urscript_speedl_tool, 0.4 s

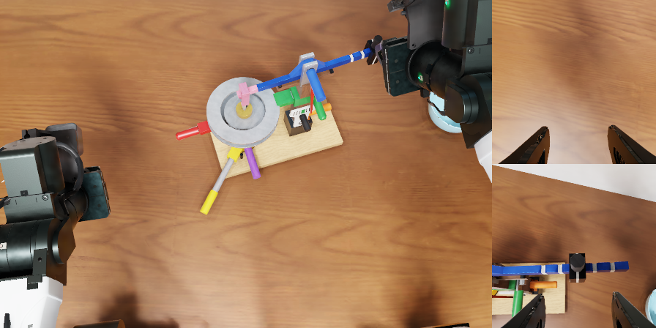R 209 598 383, -20 70 68, 96 -1 28, 40. L -246 697 219, -7 82 57, 99 0 13, 37. Camera 898, 0 94 33, 100 0 0

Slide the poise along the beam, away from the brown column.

speedl(in_tool([-0.001, 0.004, 0.076, 0.03, -0.02, 0.00]), a=5) # right
rq_move(144) # right
speedl(in_tool([0.000, 0.000, 0.000, 0.00, 0.00, -0.01]), a=5) # left
rq_move(157) # left
